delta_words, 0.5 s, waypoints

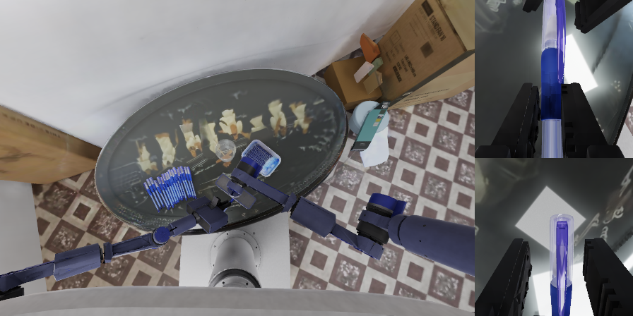R -2 861 46, 1 100 -1, 80 -1 -60, 22. L -39 869 6, 70 62 35, 70 -50 -51, 9. Base. Head 0 76. Camera 932, 0 97 22, 100 0 0

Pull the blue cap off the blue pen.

R down 5 near 2 close 1 L left 3 away 5 tipaway 0 close 9 B500500500
